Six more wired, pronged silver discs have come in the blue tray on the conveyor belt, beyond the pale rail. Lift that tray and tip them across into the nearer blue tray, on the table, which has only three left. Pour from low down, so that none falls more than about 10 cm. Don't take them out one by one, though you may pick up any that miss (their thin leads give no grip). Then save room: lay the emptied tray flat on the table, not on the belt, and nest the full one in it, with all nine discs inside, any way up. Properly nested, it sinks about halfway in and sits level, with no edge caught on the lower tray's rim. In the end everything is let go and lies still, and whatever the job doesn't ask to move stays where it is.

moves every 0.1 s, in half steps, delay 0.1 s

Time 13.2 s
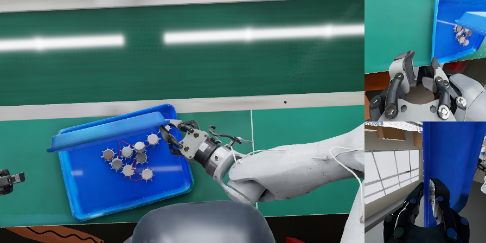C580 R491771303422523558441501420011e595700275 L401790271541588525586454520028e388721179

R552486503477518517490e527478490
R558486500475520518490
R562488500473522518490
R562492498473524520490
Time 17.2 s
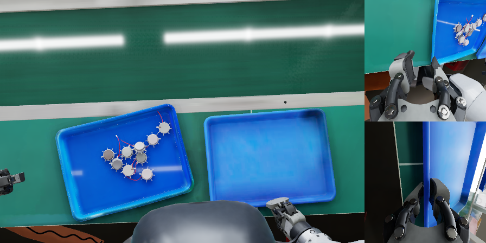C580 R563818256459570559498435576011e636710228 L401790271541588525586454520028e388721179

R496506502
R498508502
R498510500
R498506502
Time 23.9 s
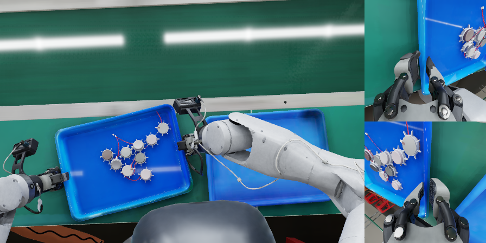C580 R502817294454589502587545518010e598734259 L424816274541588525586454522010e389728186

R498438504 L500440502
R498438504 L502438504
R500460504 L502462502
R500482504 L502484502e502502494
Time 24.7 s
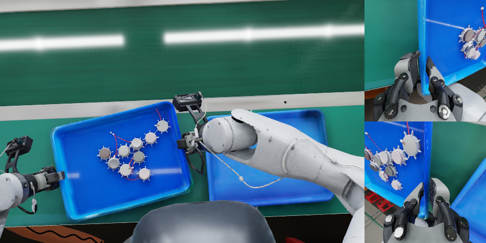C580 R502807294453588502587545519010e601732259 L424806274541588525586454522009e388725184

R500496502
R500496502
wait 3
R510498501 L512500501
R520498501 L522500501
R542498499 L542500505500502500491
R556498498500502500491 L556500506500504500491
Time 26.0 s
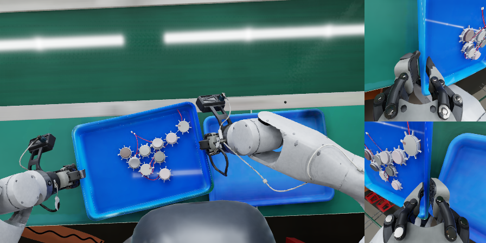C580 R519807293453588504588545517010e614728252 L441806276541588524587454519009e391730188

R576500495500504500491e547488455 L576498507500506500491
R576500495500506500491e545488453 L576498507
R574500495 L574498507502506498491e531540518
R576500495500504500491 L576498507e535540518
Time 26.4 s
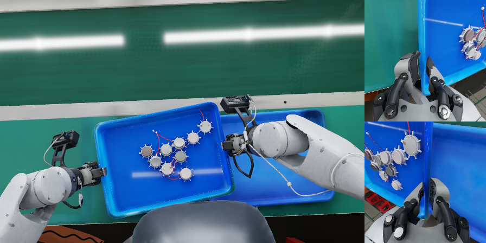C580 R536806292453588506588546514010e624724243 L457806277542588523587454516009e395737193

R576500495 L576498507500504498491
R577502493498506500491 L576498507
R577502493 L574498507500506500491
R577500493500506500491 L576496507
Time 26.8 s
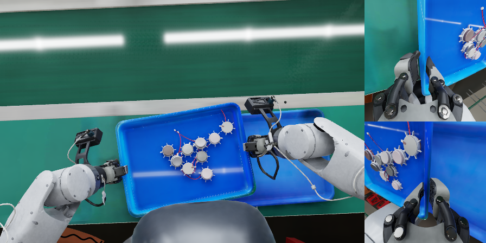C580 R548806292453588506588546512010e629719237 L469806278543588522588454515009e401743197

R576500495 L576496509502506500491
R577502493500504500491 L576498507
R575502493498506500491 L576500507500504498491e550534525
R575502493498506500491e516482463 L576500507500504498491e554534526
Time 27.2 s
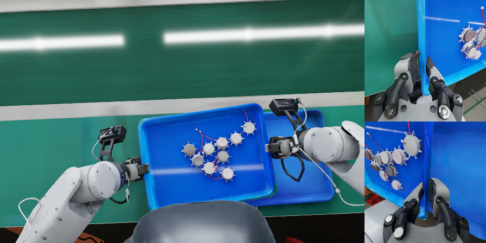C580 R563806291453588508588546510010e634713230 L483806279543588522588454512009e408749203

R576500495e514482465 L576498507500504498491
R575502493500504500491 L576498507500506500491
R575502491498506498491 L576498507
R575502493 L576498507500506500491e563526522
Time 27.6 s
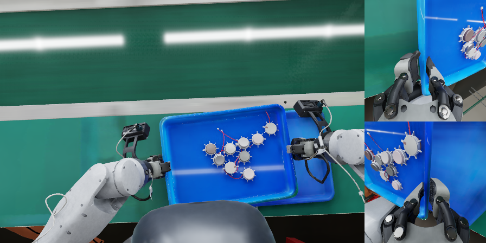C580 R577806290454588509589546508010e637709224 L497806281543588521588454510009e418754208

R575500493500504500491 L576498507e569526517
R577502493500506500491 L576498507500504498491
R575502491 L574498507
R569502493 L568498506500504500491
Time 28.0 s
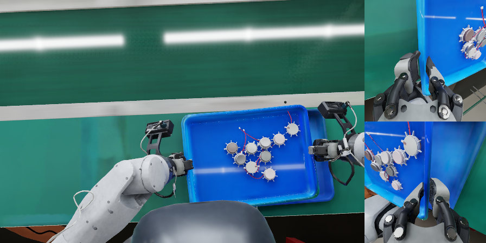C580 R592806289454588511589546506010e638705220 L511806282544587520588454507009e429758212

R547502493498504500491 L548498505e550510507
R534510494 L536506504e548510495
R533516492 L534512502
R529516492 L530512500498502500491
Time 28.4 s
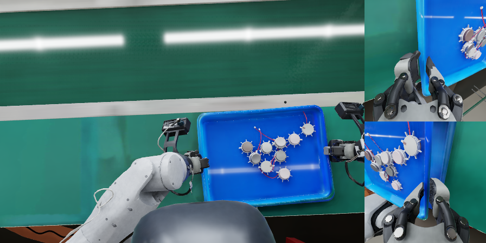C580 R601807289454588512589545504010e639704219 L521807283545587519588454506009e437759213

R514520495 L516516501
R506522496 L508518503e525504486
R502522496 L504520500e525506480
R500518494 L502516498
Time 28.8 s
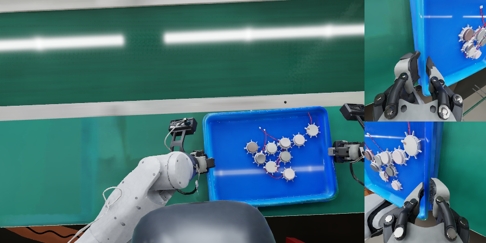C580 R602810289454588511589546504010e638705220 L522810283545587518589454505009e441760213

R500516496 L500514500
R500512496 L502508500
R498512496 L502510500
R498514496 L500512500e517502485
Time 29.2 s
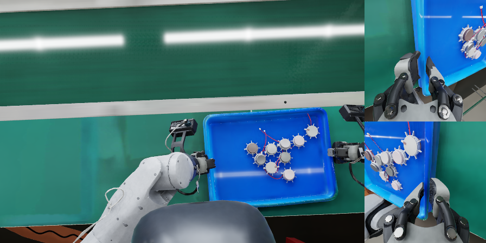C580 R603812289454588512589546504010e638706221 L522811283545588518588454505009e443760211

R498516496 L500514500e519502483
R498512494 L500510498
R498508494 L500506498
R496504496
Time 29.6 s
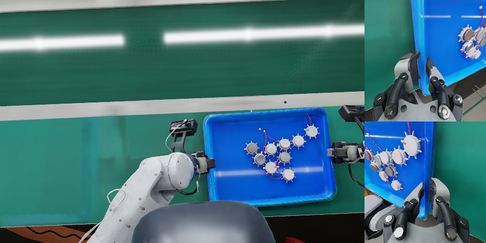C580 R603813289454588512589545504010e638707221 L522812283545587518588453505009e445761210

R496504496
R498504496
R498504496
R496504496
R496504496
R496504496
R496504496
R496504496
R496504496
R496502496500502500519 L498502500500500500519
R496502496500502500519 L498500500500500500519
R498500494498500500516 L500500498500500500516
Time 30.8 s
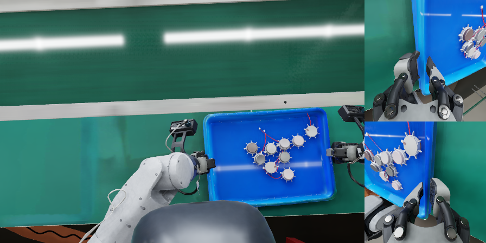C580 R601814289454588512589546504024e638707221 L523813283545588518589454505024e445761210

R506500496 L500498502
R510492499 L496488502
R512484501 L492480501
R520466503502502500514 L484464503502500500515e492500495
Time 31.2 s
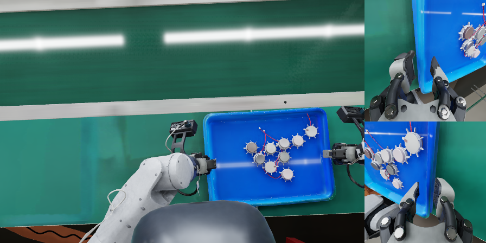C580 R602812288454588511589546503030e638706220 L522811282545588517589454506029e444761209

R526452504502500500514 L478454505502500500515e488500497
R532446504502500498523 L478448505502500498524
R530446506500502498516 L476448504502500500516
R522458503500502500524 L480458507504500500524
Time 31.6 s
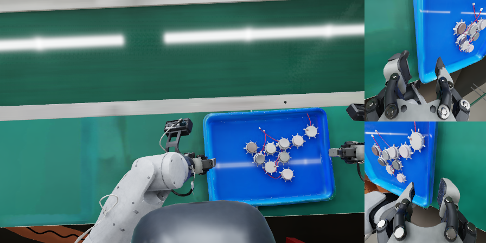C580 R607803288454588511589546503057e639702218 L518802282545588517588453506057e442760209

R518470505502502500516 L486470507504500500516
R512486503502500500509 L492486503502500500510
R508492503 L496492506
R506498500 L496496506
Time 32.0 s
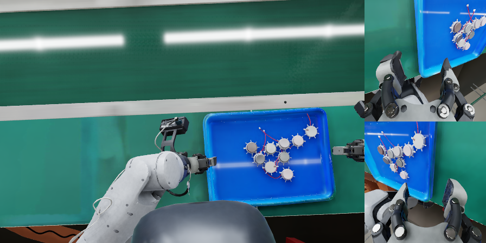C580 R608800289454588511589546504069e640700216 L517799282545587518588453505069e440760210

R504498500 L496496506
R504498500 L498496506
R506498500 L498498502
R506498500
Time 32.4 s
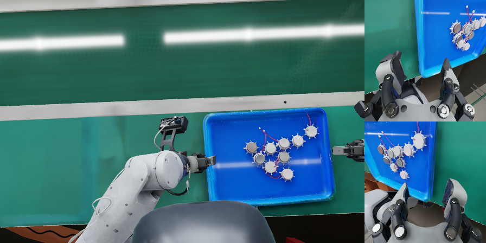C580 R608800289454588511589546504069e640700216 L516799282545587518588453505069e440760210

R506498500
R506498500
R506498500
R506498500
R504498502
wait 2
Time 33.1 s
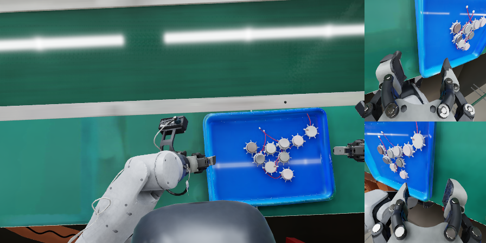C580 R608800289454588512589546504069e640700216 L516799282545587518588453505069e440760210

hold
hold
hold
hold
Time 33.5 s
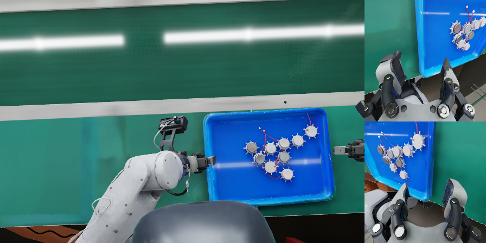C580 R608800289454588512589546504069e640700216 L516799282545587518588453505069e440760210

hold
hold
hold
hold
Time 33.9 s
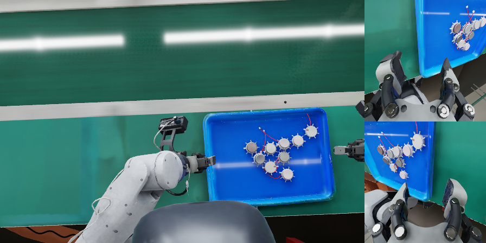C580 R608800289454588512589546504069e640700216 L516799282545587518588453505069e440760210

hold
hold
hold
hold
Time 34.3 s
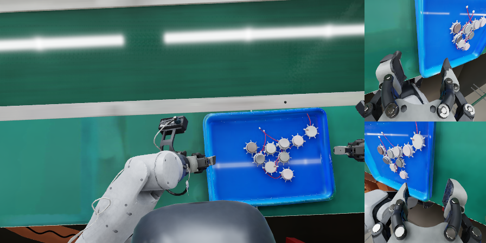C580 R608800289454588512589546504069e640700216 L516799282545587518588453505069e440760210

done
